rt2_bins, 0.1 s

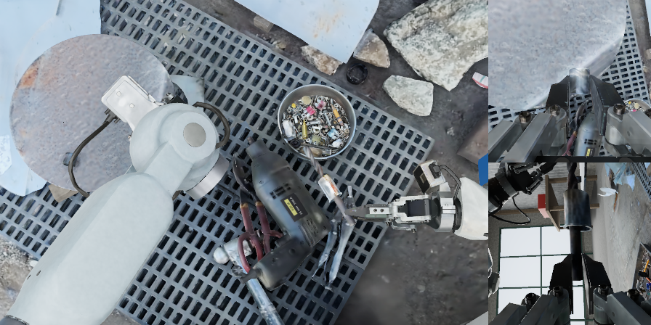R 283 -24 324, 50 87 3, 1 3 -100, 10. L 549 164 367, 47 -4 -88, 28 -94 20, 17. Camera 167 228 1373, 24 -14 -96, -50 -87 0

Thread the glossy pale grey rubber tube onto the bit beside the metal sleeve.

0 128 128 128 128 128 128 255 125 121 127 116 128 121 255
